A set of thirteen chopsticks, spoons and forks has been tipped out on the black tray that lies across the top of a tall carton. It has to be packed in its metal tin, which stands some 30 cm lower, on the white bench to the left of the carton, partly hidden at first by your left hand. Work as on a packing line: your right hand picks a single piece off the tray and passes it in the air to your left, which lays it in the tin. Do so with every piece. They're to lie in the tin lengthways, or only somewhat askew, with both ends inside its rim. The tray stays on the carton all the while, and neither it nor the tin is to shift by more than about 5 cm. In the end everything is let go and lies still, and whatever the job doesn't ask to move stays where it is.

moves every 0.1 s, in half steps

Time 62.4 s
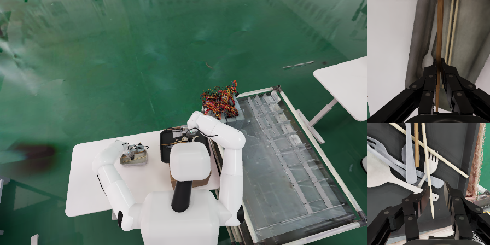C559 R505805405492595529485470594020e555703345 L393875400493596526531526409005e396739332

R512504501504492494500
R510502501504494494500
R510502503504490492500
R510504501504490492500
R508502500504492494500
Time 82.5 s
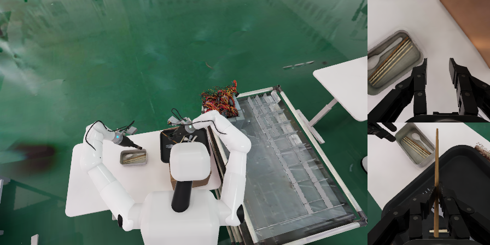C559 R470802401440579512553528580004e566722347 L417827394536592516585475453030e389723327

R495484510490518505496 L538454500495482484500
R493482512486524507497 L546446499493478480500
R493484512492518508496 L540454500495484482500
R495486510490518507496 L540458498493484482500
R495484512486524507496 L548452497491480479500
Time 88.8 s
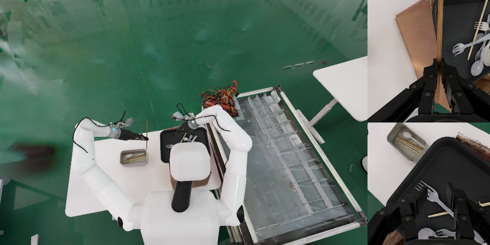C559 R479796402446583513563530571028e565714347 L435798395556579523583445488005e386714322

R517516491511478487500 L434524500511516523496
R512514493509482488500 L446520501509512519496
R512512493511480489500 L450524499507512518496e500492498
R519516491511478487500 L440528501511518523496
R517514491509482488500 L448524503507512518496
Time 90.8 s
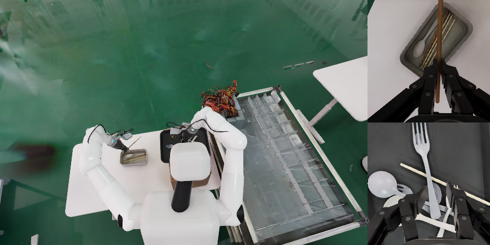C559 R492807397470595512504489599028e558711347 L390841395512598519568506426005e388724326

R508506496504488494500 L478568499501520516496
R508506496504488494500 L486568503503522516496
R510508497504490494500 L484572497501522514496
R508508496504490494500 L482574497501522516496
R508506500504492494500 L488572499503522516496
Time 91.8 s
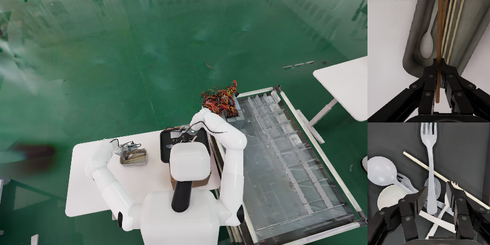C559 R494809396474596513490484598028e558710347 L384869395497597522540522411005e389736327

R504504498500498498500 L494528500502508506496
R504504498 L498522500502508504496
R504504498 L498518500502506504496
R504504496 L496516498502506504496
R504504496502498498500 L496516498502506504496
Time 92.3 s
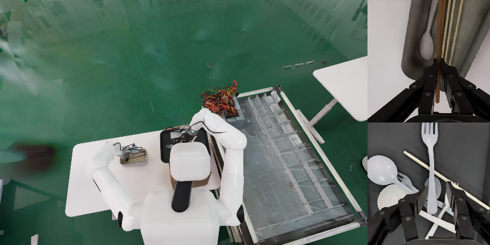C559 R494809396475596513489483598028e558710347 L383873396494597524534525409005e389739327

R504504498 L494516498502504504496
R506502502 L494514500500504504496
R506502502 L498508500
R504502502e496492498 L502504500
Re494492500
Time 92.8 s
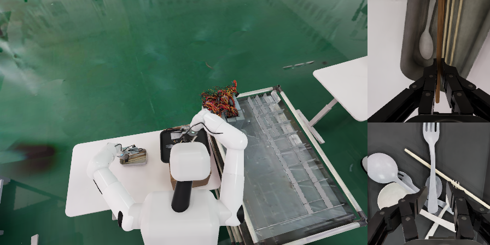C559 R495810396475596514488483598028e559709347 L382875396493597525531526409005e390740327

hold
hold
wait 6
R500518500 L500520500
R500538500 L500540500
R502546500 L502548496
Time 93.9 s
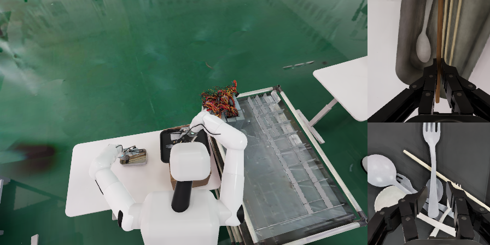C559 R494814396475596514488483598028e559711347 L382881395493597525531526408005e391744327

R502542502 L502544500
R498536502 L502540500
R496532500 L502538498
R496524500 L502530500
R498518500 L502526500
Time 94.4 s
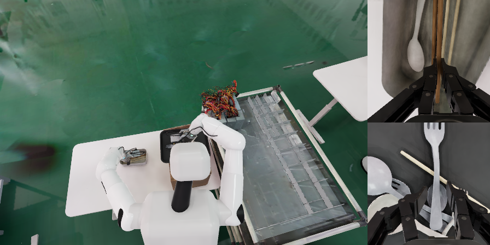C559 R493821397475596514488483598028e558715348 L382890396493597525531526408005e395753328

R500512502 L502520500
R500508502e492514504 L502516498
R502506500498500498472 L502508498500500500515
R502506496498500498472 L502502498500500500515
R500504496500500500484 L498500500500500500512
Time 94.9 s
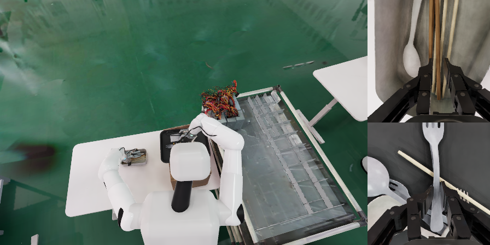C559 R493822397475596514488483598011e557717348 L383893396493597525531526408017e397756328

R500502496500500500490 L494498500
R502502498500500500490
R504502500500500500490
R504502500 L494498500
R504488498 L496474500
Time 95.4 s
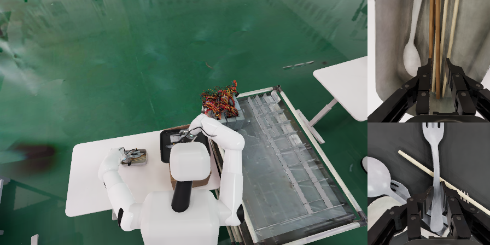C559 R493822397475596514488483598011e558716348 L383892395493597524531525409019e396755328

R506472496 L500452500
R506452496498502502490 L502424506498494492500
R506440496 L508410502495486482500
R500454498492510508490 L516412505497480478500
R496472498487516515490 L522424501497480478500
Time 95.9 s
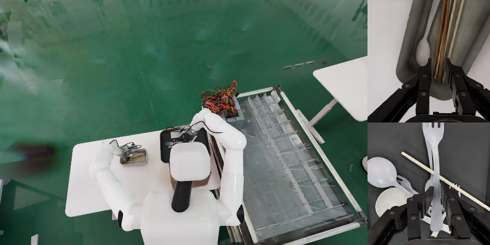C559 R493811396472595511493486599011e558712347 L386873396503597522543519412019e390743327

R496484496485516517490 L522434497497482480500
R496486496485516517490 L524434503499482480512
R492486498485518517490 L528434504499482480512
R492486498485518515490 L528436504499482482508
R492488498485518515490 L534436504499482480500
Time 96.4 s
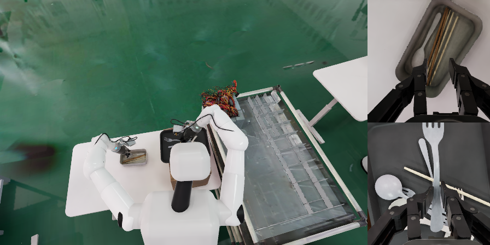C559 R491807396459591505509498600011e561714347 L393857396516596522559509420030e387735325

R488488497485518517490 L538436502497482480500
R490488497485516517490 L534442504497484482500
R490488497485518517490 L538444504499484480500
R488488495485520519490e524512497 L544442502499482478500e485490485
R490490497487516517490 L538448502499484480500
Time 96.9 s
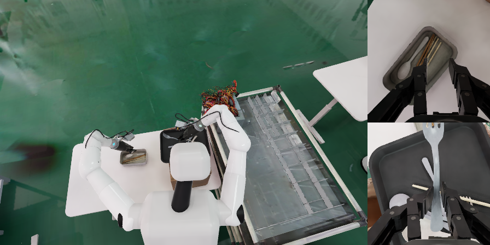C559 R487803396446584502524513596011e565718347 L403842397530592524571495430030e384731323

R492490502487516515490 L538450502497484480500
R488488499485518517490 L542446502497482478500
R488490497485516515490 L538450506499486482500
R490490501485516517490 L538452504497486480500
R484488499483518519490 L546446503495484476500
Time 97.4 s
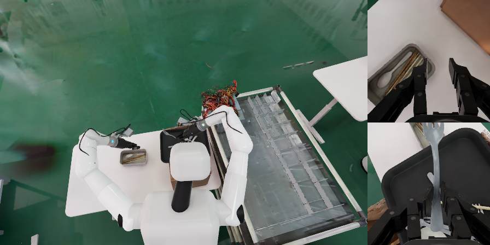C559 R484800396434575501534529589011e568722347 L413830398542587527579479442030e382729321

R490492497485516515490 L540454504497486480500
R488490499485516517490 L540454504497486480500
R484488501483518519490 L544448502495484476500
R490494501485514515490 L538456504497488480500
R488492499485512515490 L538458504497488480500
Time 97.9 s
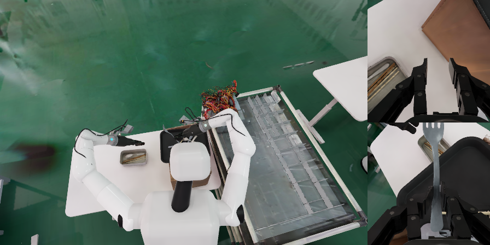C559 R480797396424565501540546579011e573728346 L424819399554579530580463453030e381728318

R484488499481516519490 L546450503493486474500
R488492497483514515490 L538458502495490480500
R488492501483514517490 L540462502495490480500
R482488501481514521490 L548450505493488474500
R490494501485512515490 L536460504495490478500
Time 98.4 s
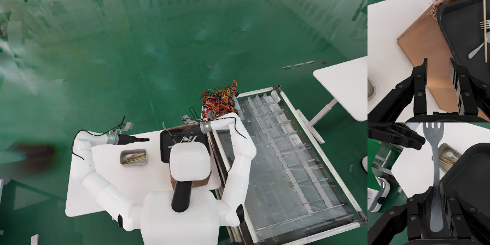C559 R476794396415553502541564565011e575735344 L434807400566568533575444464030e379729317

R488494499483512515490 L538462502493492480500
R484488501479514521490 L546454501491490473500
R488494501483512515490 L542460502493492478500
R488494501483512515490e513522491 L538464500491494479500
R482486501481512521490 L548454503491492473500
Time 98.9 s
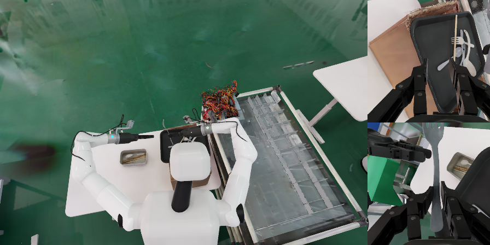C559 R471791397408539504536579550011e578742342 L445797401576555534564427475030e379731317

R490498499483510515490 L544460502493494478500
R490496501485510513490 L534466502493496482500
R488490501485510515490 L536462504493496480500
R490494499485508515490 L538464500493496482500
R492496500487508511490 L528474500493498486500
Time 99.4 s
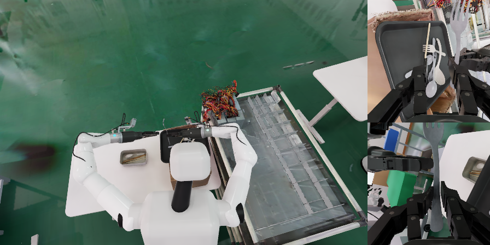C559 R468789397404528508529589536011e579748340 L454788401583544534552416483030e380733317

R494498500494504506490 L520478503497498488500
L520484501497498490500
L516486499496498492500
R498498496 L512486503498498494500
R500498496 L510488501498498494500
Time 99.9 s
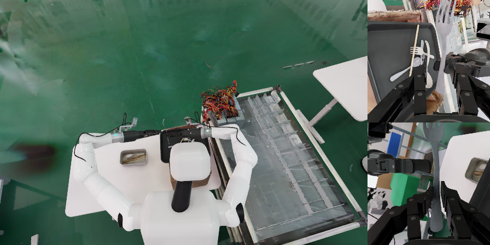C559 R468789397404527509528589535011e580749340 L458784402586539534545412486030e380735317

L510488501498498494500
L510490501498498494500
L508490502
L504494500
L502496500
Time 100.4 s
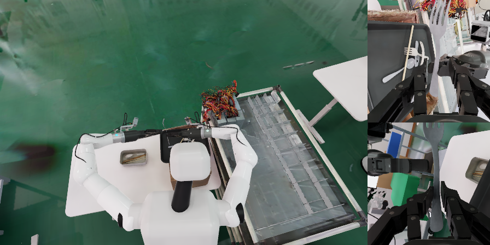C559 R468789397404527508528590535011e580749340 L460783402587536534543410487030e379735316

L500496500
L498496502
hold
hold
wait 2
L520506507
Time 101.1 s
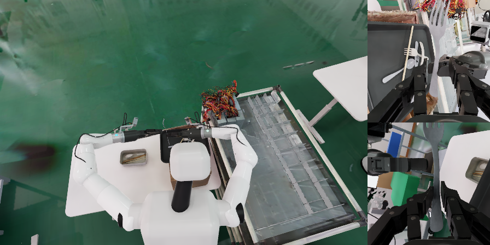C559 R468789397404527508528590535011e580749339 L461782402586536535543410487030e379735316

L537514516502498500500
L543518514
L533516514
L523512511
L522510505
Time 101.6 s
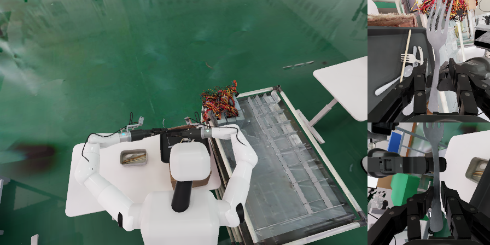C559 R468789397404527508528590535011e580749339 L469786406586536536543411487030e380737317

L510506505500500500470
L504502500500502500470
L500502500500500500482
L502502498500500500493
L502502498500500500493
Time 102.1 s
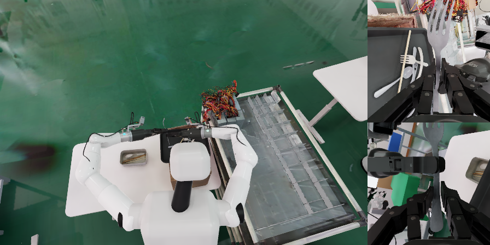C559 R468789397404527508528590534011e580749339 L470786406586536536543411487008e380737318

L500502498500500500493
R500502500500500500516
R500502500500500500516
R518498501498502498513 L490502497
R538496502498504496500 L478502497
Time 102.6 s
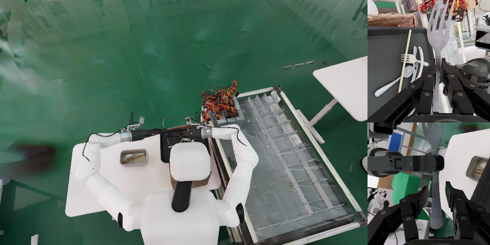C559 R470789396404527508528590533025e582748339 L468786406586536536543411487008e380737318

R547508513493512484500 L458504494504504508493
R545520520485518475500 L444504491507508514493
R541518524489518473500 L436504491511508521493
R537520526491516475500 L433508486511506527493
R527514519495512482500 L443504489509504523493
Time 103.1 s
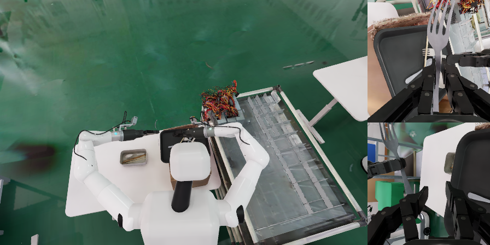C559 R479793400413546516549586517025e590737336 L454787403581547534556420478008e380731318

R523514517493512482500 L440504491511504523493
R527518519489514477500 L433510488513506527493
R521512519493512482500 L442506493511504523493
R517512517495510484500 L442508491509506523493
R521518515491514479500 L433512488512510529493
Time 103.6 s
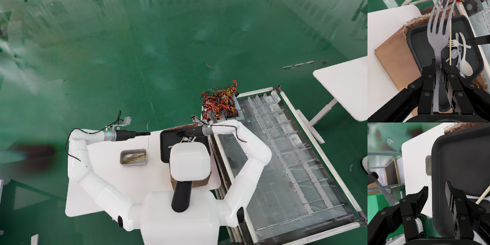C559 R485798404424562521563578501025e589726337 L438789401572560536570437466008e378725315

R515512515495510484500 L446508493509506523493
R513508515495508484500 L448512491509506523493
R521518517491514479500 L437520489510510529493
R513510515497508484500 L446514495507506520493
R511508513497508486500 L450518493505508520493
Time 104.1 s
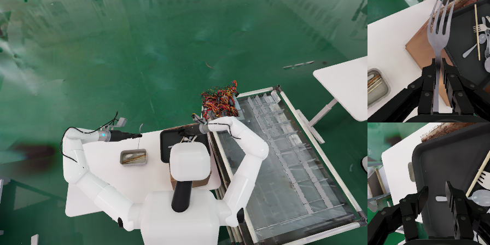C559 R488802406436573523573567489025e583716339 L425792399561571536578455457008e377719313

R519514515493514482500 L441528489508514529493
R513508513497508486500 L456520492507510522493
R511508511497508486500 L456526494505510520493
R519514513495514484500 L444536493505516526493
R509508511499508488500 L456530494503510520493
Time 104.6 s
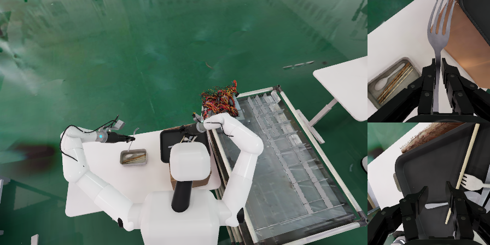C559 R492805409448582525579557477025e575708341 L412800397549580534580475445008e378717314

R509506511499506490500 L464532494503512520493
R515510513497510486500 L452546493503518526493
R511506511497508488500 L462538494501512520493
R508506508499506490500e473498509 L470542494501514518493
R511508511497508490500e473500509 L462556494501520524493
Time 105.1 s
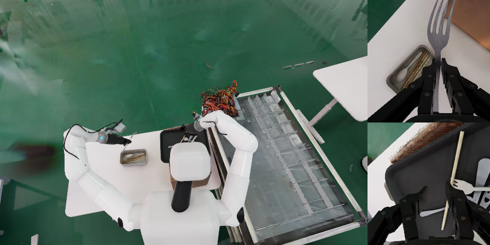C559 R495807411458587526582548469025e568705343 L403809396537588530574491434008e380717315

R508508508498504492500 L468550492499514520493e511498515
R506506506498506492500 L478548497499516516493
R512508507499508490500 L476558499499520520493
R510504509498504492500 L480556495497518518493
R508504508498504494500 L484558495497520516493
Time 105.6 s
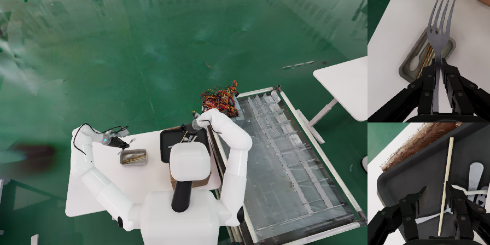C559 R497809413466590526583542463025e562704344 L397823395527593524563502422008e383719320

R508506506498506494500 L484568499497520518493
R506506502498504494500 L488566495497518518493
R508502506498504494500 L492564498497520516493
R508502508500504496500 L492568498497522516493
R504504504500504496500e492512506 L494570498497520516493
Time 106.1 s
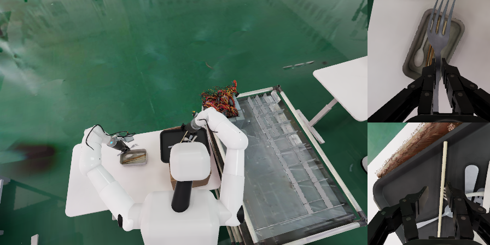C559 R499810413470592526583538459025e558704345 L394840394517597518547508412008e388726326

R506504504e492512506 L496570498497520516493
R504502502498502496500 L498572498497522518493
R504502504 L500572498497522518493
L500572500499522518493
L498572498501520518493
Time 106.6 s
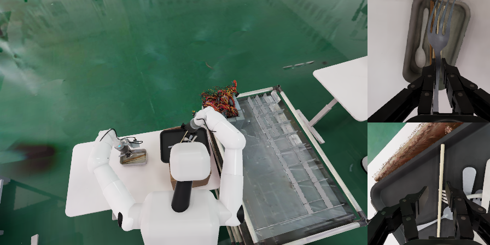C559 R499811414473593525583536457025e556706346 L394858394505599515529513405008e392733330

L498566498501518516493
L498544500501514510493
Re506512502 L500534500501510510493
Re506512502 L496534500501508510493
L500534498502510508493
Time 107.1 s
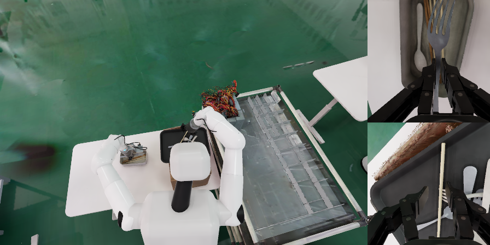C559 R499811414473593525583536458025e556707346 L394869394497599516518516403008e395737332

R504500502 L498526500502508508493
R504498502 L498520500502508506493
L500518500502506506493e500514498
L498518498502504506493
L498516498500506504493
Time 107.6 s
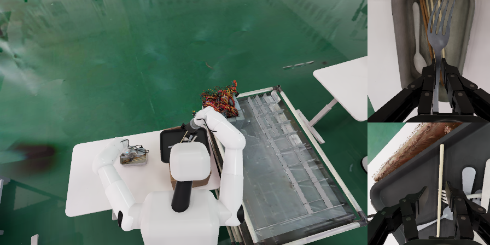C559 R499811414473593525583536457025e556707346 L394874394493598517512518402008e395740332

L496514500500504504493
L500512500502502504493
L502508500
Re504510502
Re504510502
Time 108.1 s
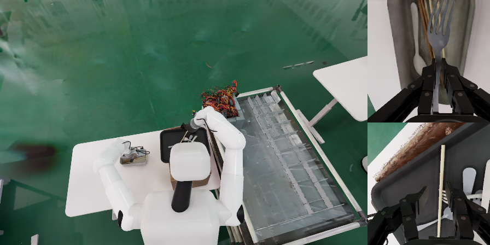C559 R499810414473593526583536458025e557708346 L394876394492598518510519402008e396740332

R500504498
R500504498
hold
hold
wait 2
R500518502 L498520500
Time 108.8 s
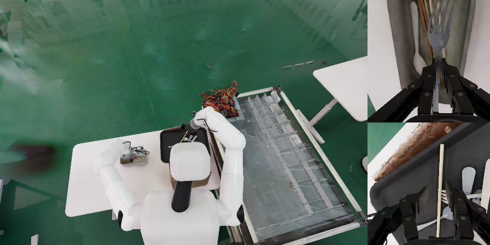C559 R499811414473593525583536458025e557709347 L393876394491598518510519402008e396741332

R498538502 L498540500
R498544500 L506548496
R498540502 L510546503
R496532506 L508540502
R496528506 L510536501
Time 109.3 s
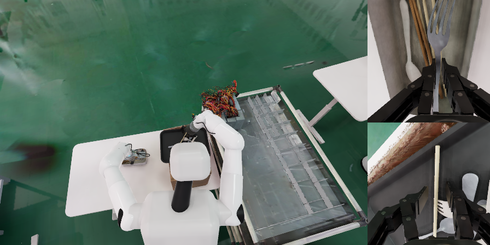C559 R498821415473593525583536457025e557714348 L392887394491598518510519402008e400750332

R494520508 L510530503
R496516506 L510526503
R498508504 L508520502
R500506502 L508516500
R500508500500500500475e502516502 L508508500500500498514
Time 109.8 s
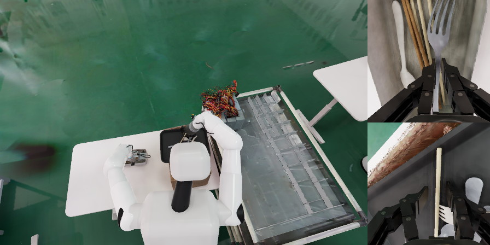C559 R497823416473593526583536457020e555716349 L393893394491598518510519402009e403755332

R500510498500500500475e502518502 L508502502500500498512
R502508496498500500485 L506476502500500498509
L508454498
L504434504498494494500
R500502496 L506428502495486490500
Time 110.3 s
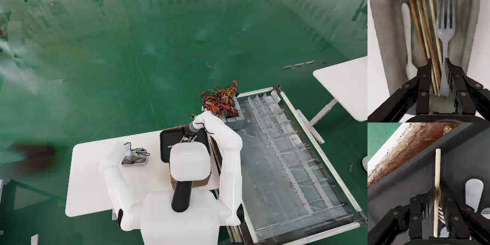C559 R498824416472593526583536457004e556718349 L394883394493598517513517402019e399748332

R500502496 L510436503495484488500
R500494494 L516436501497482486500
R502486494 L518432497497480484500
R502480496 L520430503497480484500
R504470498 L524432503497480484511
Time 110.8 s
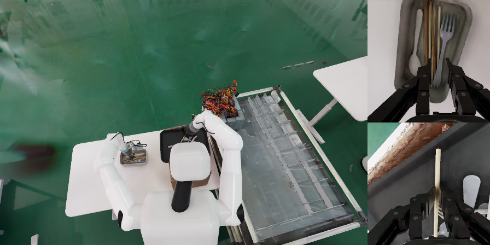C559 R498821415473593525583536457004e556716348 L397866394504599513531511406020e396739332

R502462496 L528432502497480482511
R502460498 L526432501499480484508
R488450493506490502497 L532422500497474482500
R477438489512480507497 L542410500497472478500
R462434492515474511497e547492489 L548404503497470474500
